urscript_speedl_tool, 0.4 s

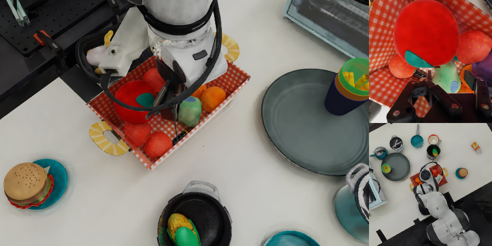R -11 507 314, -2 100 -1, 25 2 97, 67. Camera 563, 1 88 47, 100 -1 0

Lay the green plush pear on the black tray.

speedl(in_tool([0.000, -0.001, 0.015, 0.00, 0.00, 0.00]), a=5)
rq_move(72)
